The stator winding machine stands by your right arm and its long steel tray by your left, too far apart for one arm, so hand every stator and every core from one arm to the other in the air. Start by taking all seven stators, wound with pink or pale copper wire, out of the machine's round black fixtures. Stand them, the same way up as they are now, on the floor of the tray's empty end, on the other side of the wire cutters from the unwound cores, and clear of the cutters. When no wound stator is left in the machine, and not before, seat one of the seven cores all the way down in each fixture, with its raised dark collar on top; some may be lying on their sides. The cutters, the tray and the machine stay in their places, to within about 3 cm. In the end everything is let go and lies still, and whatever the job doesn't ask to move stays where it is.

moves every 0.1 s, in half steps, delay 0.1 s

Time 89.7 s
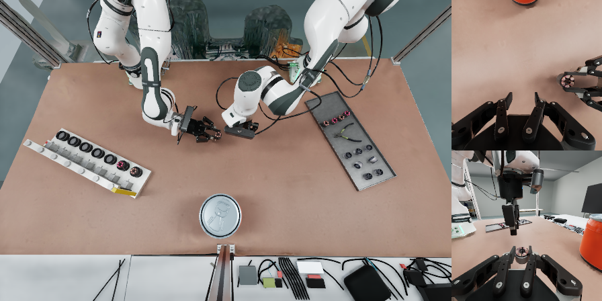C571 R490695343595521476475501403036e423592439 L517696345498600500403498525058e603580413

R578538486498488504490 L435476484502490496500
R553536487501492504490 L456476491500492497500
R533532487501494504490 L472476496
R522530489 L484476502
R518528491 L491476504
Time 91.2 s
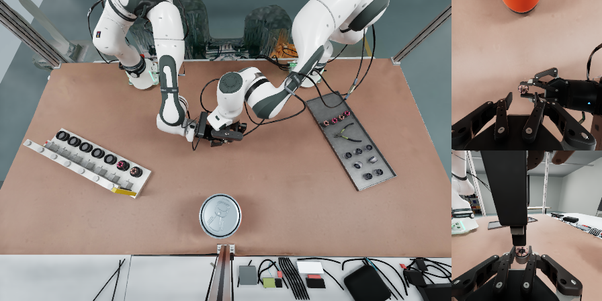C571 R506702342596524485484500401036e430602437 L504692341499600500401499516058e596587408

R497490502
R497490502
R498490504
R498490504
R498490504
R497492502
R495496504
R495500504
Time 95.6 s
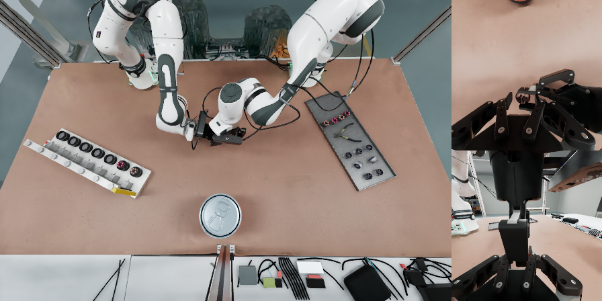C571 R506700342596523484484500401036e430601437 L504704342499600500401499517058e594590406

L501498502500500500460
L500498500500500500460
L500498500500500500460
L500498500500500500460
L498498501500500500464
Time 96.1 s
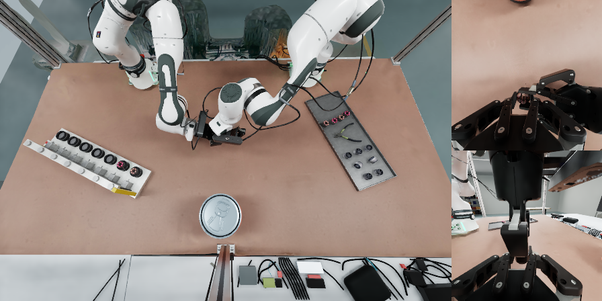C571 R506701342596523484484500401036e430601437 L504704342500600500401500517036e594590406

L498498501500500500464
R502500499500500500526 L498498501500500500464
R502500499500500500526
R500500500500500500526 L501498502
R499500498500500500518
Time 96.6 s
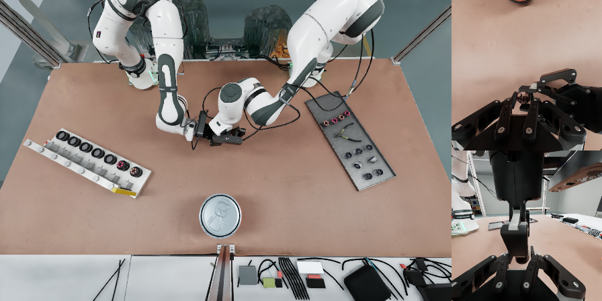C571 R506701342596523484484500401044e430601437 L504704342500600500401500517036e594590406

R485500497500504500506 L515500503500504500490
R470500493 L532500506500506500490
R430500488500512500500 L571504514501514502490
R398496485500518497500 L611508521501520502490
R360490481499524496500 L656508530501528504490
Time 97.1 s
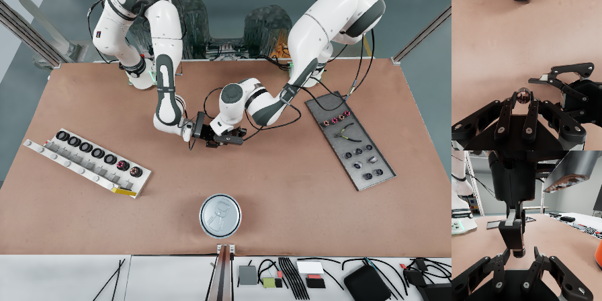C571 R501702340595525481481500402062e429600437 L507705342501600501402500519036e596589406

R336480479500528493500e440436480 L683506539500532507490
R322472477500530493500e432430476 L698504553502534509490
R318464475498532491500 L704502561502534509490
R318460475497532490500 L703502569502534509490
R322462477498530491500 L700504571500534507490
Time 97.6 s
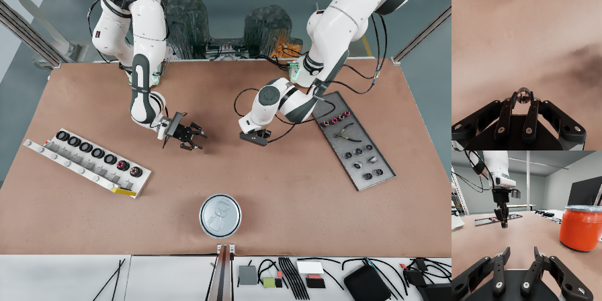C571 R469702334589526464463499407062e422592434 L538709345498600503407497538036e610578413

R323472479498530491500 L694504576499534508490
R327478478498528491500 L689506577498534507490
R327486478497526492500 L686506580496534505490
R327490474497526492500 L685506581495534506490
R325492472496526495500 L685506581495532506490
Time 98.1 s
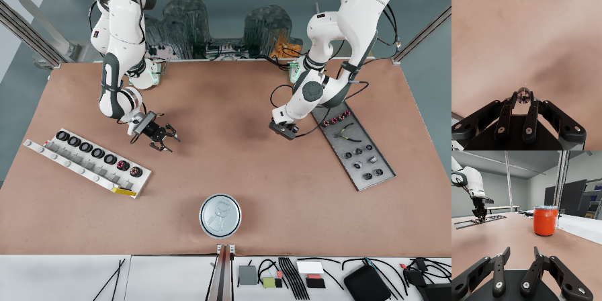C571 R438700329581525447445500416062e414587430 L569711354496600507417492555036e619569427

R325494472498526497500 L688504578494532505490
R327500471498524497500 L688504578492532503490
R327506471496524498500e483536428 L686504580491532504490
R324518470497522500500e486552415 L681506583492532506490
R321530470498522501500 L678506586492532506490
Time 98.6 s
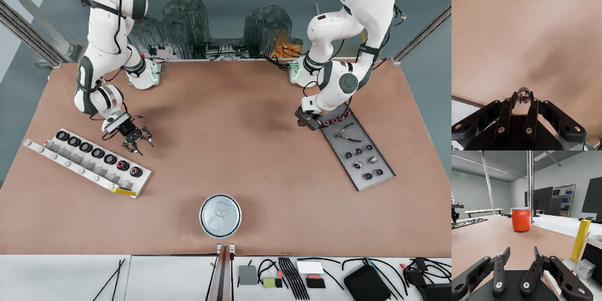C571 R400699323566522429427501432062e407587419 L605715369494599511433488573036e622564443

R326540469500520503500 L673508589492530506490
R333546466501520502500 L670508592492530506490
R361548465503516500500 L666508592494532505490
R382548464502514499500 L660508592494532502490
R419548463503510498500 L645508585494530502490
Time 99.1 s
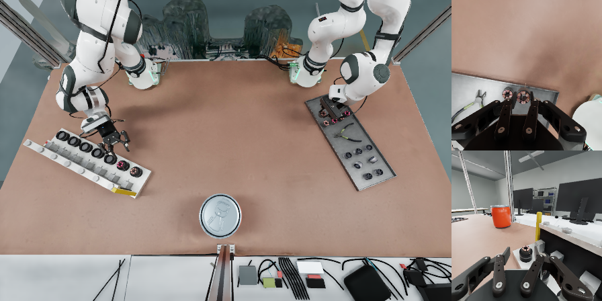C571 R368704319553522418416499445062e401595405 L637718383491599513449485585036e627563452

R445550461502506496500 L632508581494528502490
R474552462 L609506570494526502490
R492552463 L592506561493522500490
R500552467 L566506548493518500490
R503550468e491548464 L549510538493514500490
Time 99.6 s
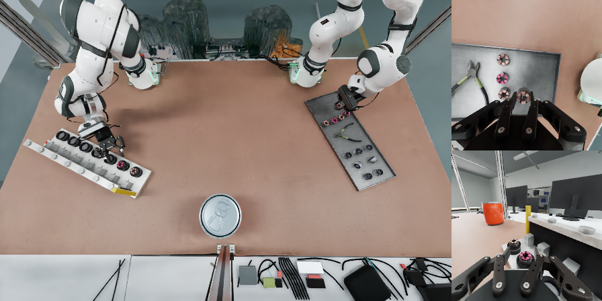C571 R360711315550523416414499449062e398602397 L661719396492599514463484591036e631563454

R498544471e489540468 L529520528493512500490
R493536475 L517532522496510501490
R486526478 L509542518496508501490
R487520482 L505550516497506500490
R486518485 L504548515
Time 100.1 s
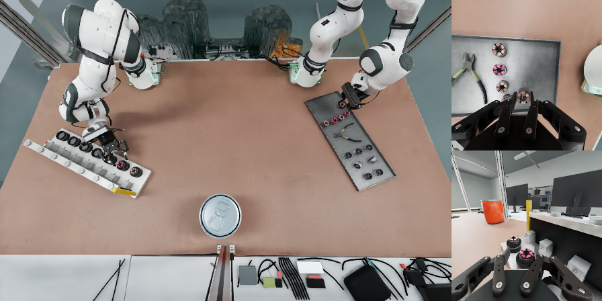C571 R362716313551523417415500448062e397606394 L666722398492599513467485593036e633563453

R488516487 L502544516
R488518487 L502534513
R488518487 L504526512
R490516490e488512487 L504522509
R492512493e490508490 L506518508
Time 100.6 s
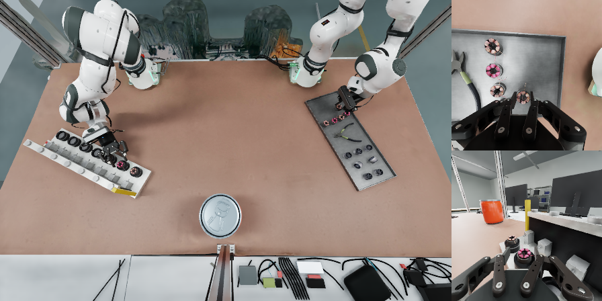C571 R361717312550523417414500448062e397607394 L666728399492599513468485593036e637564445

R496504495 L506518508
L506520508
R504494502 L506518508
R505494504 L506516508
R505494504 L506510505
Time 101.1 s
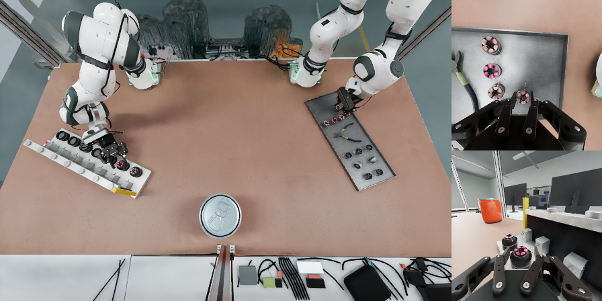C571 R360719310550523416414500449062e395608392 L666730400492599513468485593036e639565442

R505496504 L506508505
R504496505 L506506505
R504496505 L505506506
R504496505 L503506508
R504498505 L502504509
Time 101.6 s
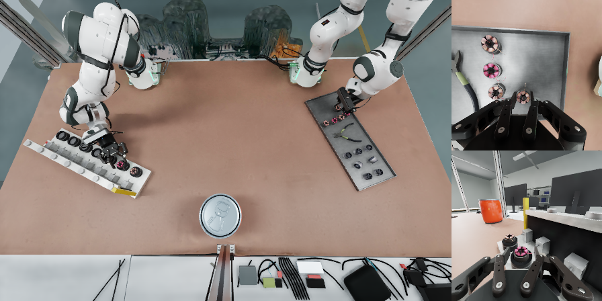C571 R360718310550522417414500448062e395608392 L667731399493599513469486594036e639565441

R504498505 L499504508
R504498505 L497504510
R502498503 L497504510
R502496503 L497504510
R502496503 L497504510
R501496502 L497504510
R500496500 L497504510
R500494500 L497504510
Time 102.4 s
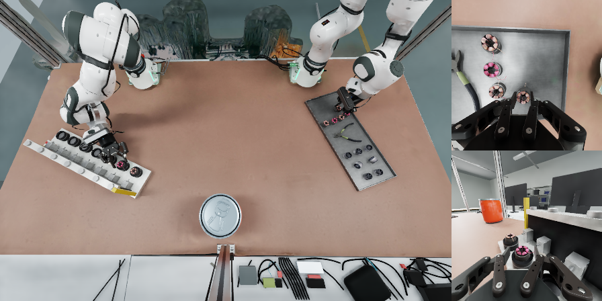C571 R361719311550523417414501448062e396608392 L667731399493599512470487594036e640565441

R500494500 L497504510
R500496500 L497504510
L497504510
L497504510
L497504510
L497504510
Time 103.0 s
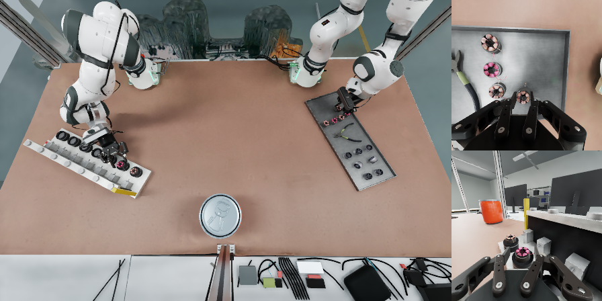C571 R361718311550522416414501449062e395608392 L667731399493599512470487594036e640565441

L497504510
R498502501501500502460 L497502510501498502514
R500502500501500502460 L497502510501498502512
R500500500501500502460 L497498510501498502512
R500500500501500502460 L496496508501498502507
R500498500501500502465 L495480504
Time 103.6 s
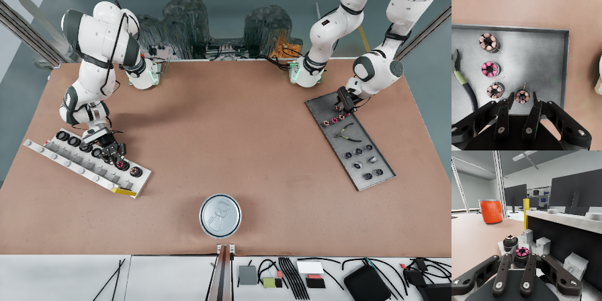C571 R361718311550522416414501449036e395607392 L667731400492599512469486594048e640565441

R500496500500500500465 L494466499
R500480500500500500465 L490446497
R500462500 L487428492497498500500
R506438501 L465420477496492498500
R511422502 L441422465496488498500
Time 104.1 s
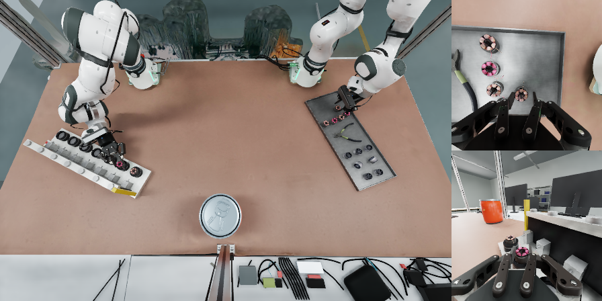C571 R361716311551523417415499448036e396606394 L667728401492599513469485594048e637564445

R540422507500496497490 L395430444496478495500
R567430512501492494490 L358440429496472495500
R609444520501486494490 L331446417496468495500
R638454526501480494490 L323450413496466495500
R661460530502476496490 L325450415499466496500
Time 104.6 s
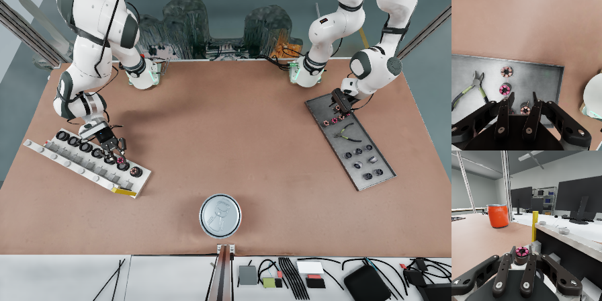C571 R368705313554523419417499444036e399596402 L652720390492599510458487590048e629563454

R673460532499472498490 L328448412499464496500
R675460532497472500490 L326446414499464496500
R674460531497472500490 L323448416499462498500
R671466530497472500490e520466570 L319454424502462499500
R670468529496472498490e520476563 L316460429502462499500
